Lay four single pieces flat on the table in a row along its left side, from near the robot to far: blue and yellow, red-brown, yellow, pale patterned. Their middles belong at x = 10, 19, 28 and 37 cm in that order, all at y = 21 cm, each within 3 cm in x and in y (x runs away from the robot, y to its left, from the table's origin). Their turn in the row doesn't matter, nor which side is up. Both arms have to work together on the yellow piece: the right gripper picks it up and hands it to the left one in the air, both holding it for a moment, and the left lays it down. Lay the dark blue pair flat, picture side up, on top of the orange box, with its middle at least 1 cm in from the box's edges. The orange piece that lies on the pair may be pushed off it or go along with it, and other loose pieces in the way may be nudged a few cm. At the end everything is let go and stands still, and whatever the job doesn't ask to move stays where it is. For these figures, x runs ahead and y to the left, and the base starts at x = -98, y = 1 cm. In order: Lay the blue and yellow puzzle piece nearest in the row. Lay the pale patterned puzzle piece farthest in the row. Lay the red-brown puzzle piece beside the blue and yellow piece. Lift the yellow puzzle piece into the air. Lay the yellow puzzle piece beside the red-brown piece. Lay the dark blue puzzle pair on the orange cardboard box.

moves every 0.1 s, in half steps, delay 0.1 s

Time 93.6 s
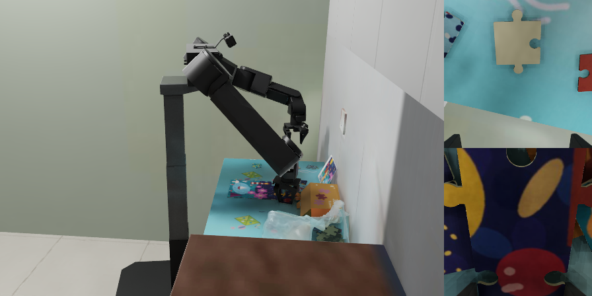C520 R565706643500600500594500465045e554621574 L588678742500600499402500481059e529596773

R498502498500500500495
R498502498500500500495
R498502498500500500495
R498490498500500500507
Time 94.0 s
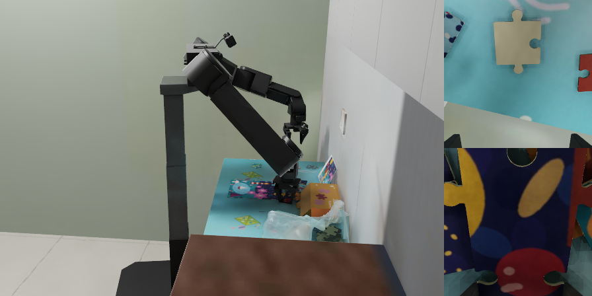C520 R565706643500600500594500465044e554621574 L588678742500600499402500481059e529596773

R498476498
R498466500
R502456504
R508464505
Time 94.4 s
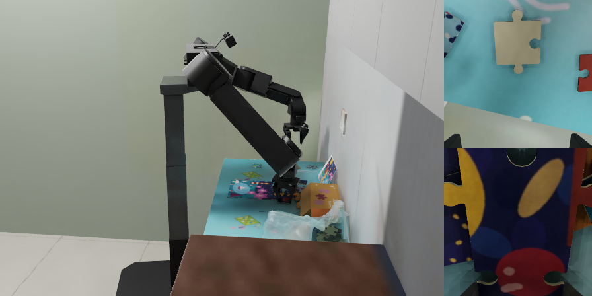C520 R562703642498600498594501466044e554621574 L588678742500600499402500481059e529596773

R516472505
R518478505
R518480505
R518480503
R518480503
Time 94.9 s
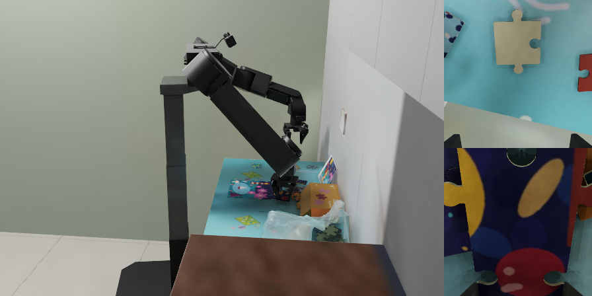C520 R563702643499600499594501466044e554620573 L588678742500600499402500481059e529596773

R512484503
R506490502
R502494502
R504496500
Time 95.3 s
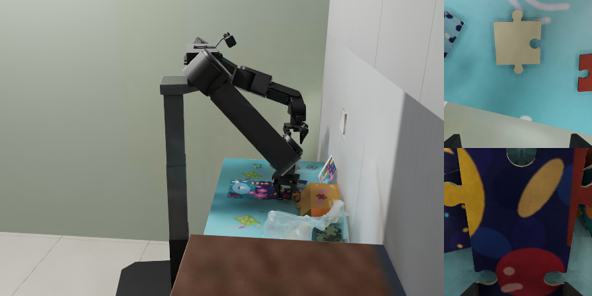C520 R564701643500600500594500467044e555619573 L588678742500600499402500481059e529596773

R504498500
hold
hold
hold
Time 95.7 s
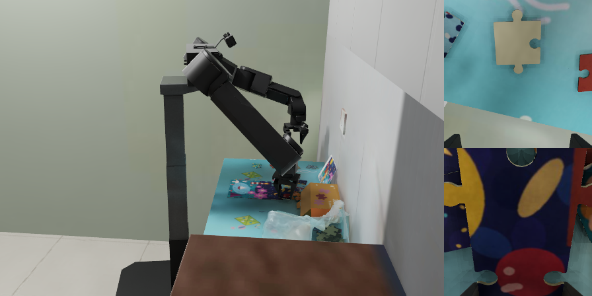C520 R564700643500600500594500466044e555618572 L588678742500600499402500481059e529596773

R504482500
R506464498500496500500
R518438497502492500500
R523424494502490500500
R541436483502490496500
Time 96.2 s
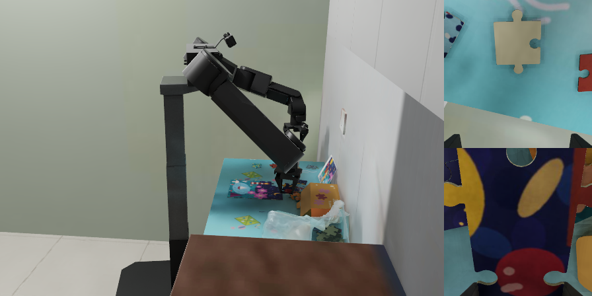C520 R568689641499600499596501471044e558612569 L588678742500600499402500481059e529596773

R550456476502488498500
R546478472500492500500e519452488
R557494464498496498500e519458491
R566508449494494498500
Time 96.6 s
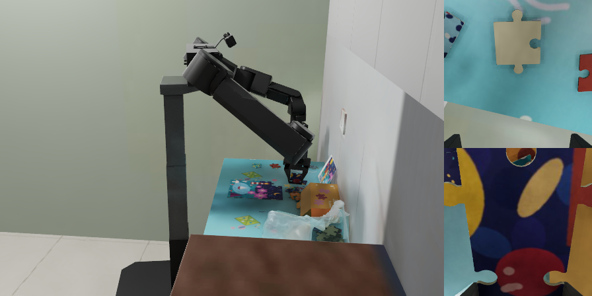C520 R577682639500600503598501479044e561604566 L588678742500600499402500481059e529596773

R563518443494498500500
R559520447492502499500
R550516458494500500500
R539516465
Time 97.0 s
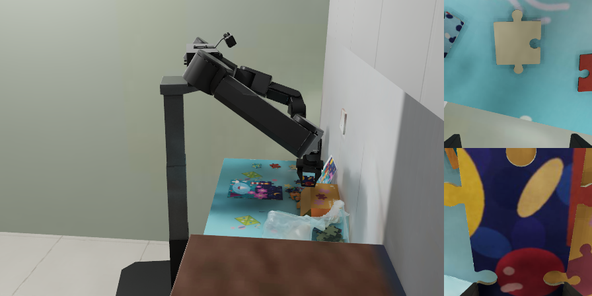C520 R586683632500600502598500482044e562600565 L588678742500600499402500481059e529596773

R533516469
R520514476
R511518483496500502500
R507522487
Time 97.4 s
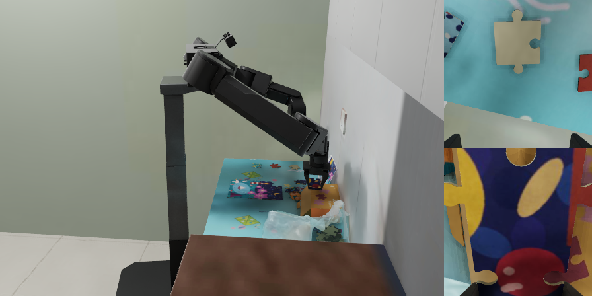C520 R590684629500600502598500482044e563598565 L588678742500600499402500481059e529596773

R509526487
R507526487
R500526494
R496528496
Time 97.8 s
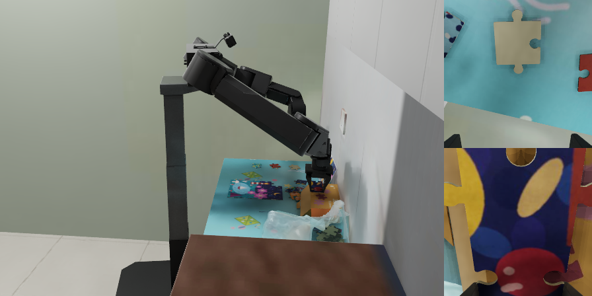C520 R592686627500600502598500481044e563599565 L588678742500600499402500481059e529596773

R496526496
R493524493
R491524493
R488522495
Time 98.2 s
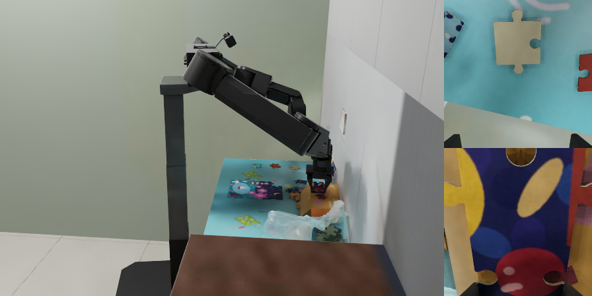C520 R593687628501600502598500481044e563599566 L588678742500600499402500481059e529596773

R488522495
R488522495496498502516
R488522495496498502516
R490516497498498504510
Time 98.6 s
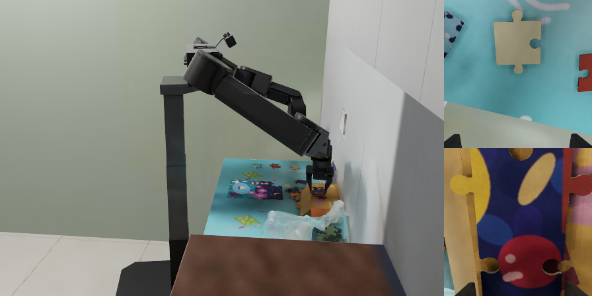C520 R592689627500600501598500482058e563599567 L588678742500600499402500481059e529596773

R498508498
hold
hold
hold
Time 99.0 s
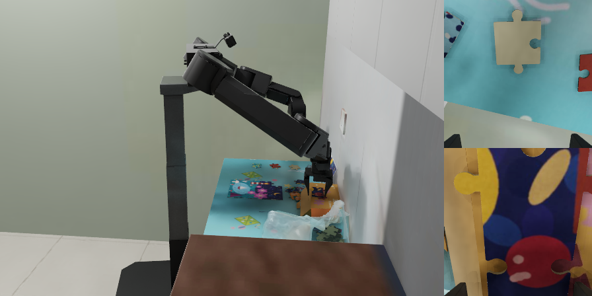C520 R592690627499600500598501482059e563600567 L588678742500600499402500481059e529596773

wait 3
R498478500
R498456500
R475428506
R461406509
R453414514506496496500
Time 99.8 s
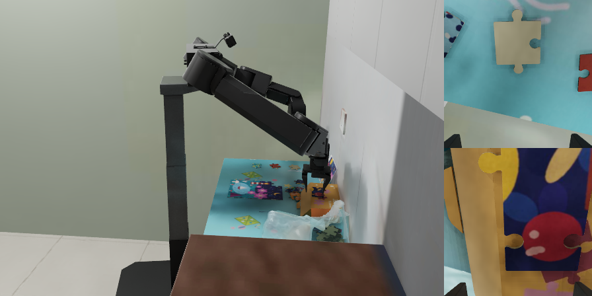C520 R586680625498600497598501481059e562597563 L588678742500600499402500481059e529596773

R456430519506494496500
R473456516506496498500
R493474509506498498500
R506482502
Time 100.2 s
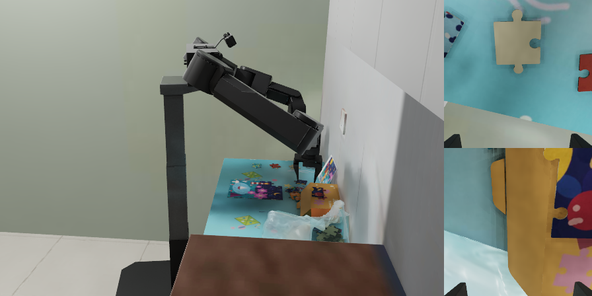C520 R581675627498600498599502483059e561595559 L588678742500600499402500481059e529596773

R506482500
R506484500
R506484502
R506486502
R502492502
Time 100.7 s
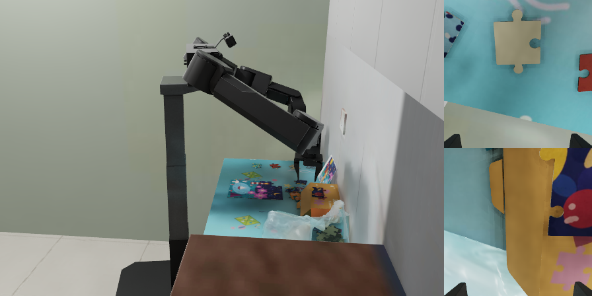C520 R581673628499600499598501483059e561594559 L588678742500600499402500481059e529596773

hold
hold
hold
hold
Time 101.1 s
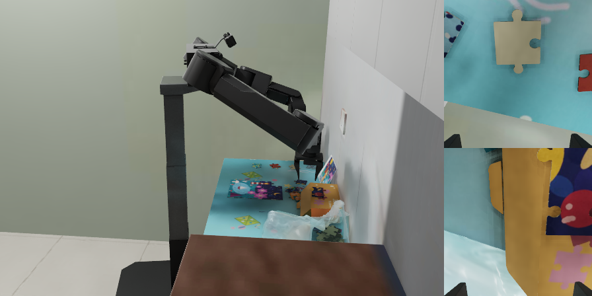C520 R582673628499600500598501483059e561594558 L588678742500600499402500481059e529596773

hold
hold
hold
hold
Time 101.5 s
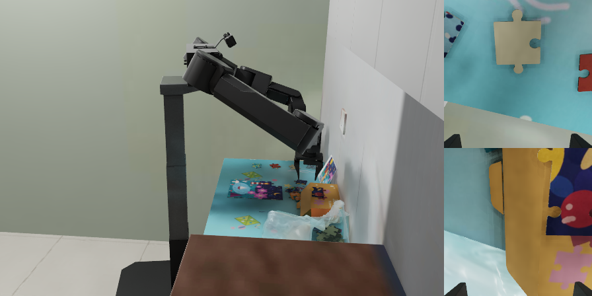C520 R582673628499600500598501483059e561594558 L588678742500600499402500481059e529596773

hold
hold
hold
hold
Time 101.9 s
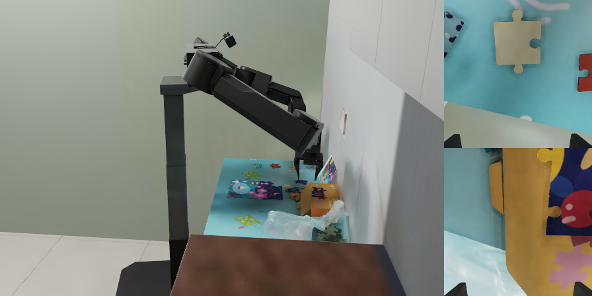C520 R581673628499600500598501483059e561594558 L588678742500600499402500481059e529596773

hold
hold
hold
hold
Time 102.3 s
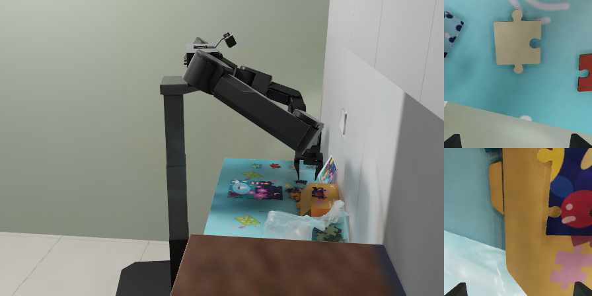C520 R581673628499600500598501483059e561594558 L588678742500600499402500481059e529596773

done
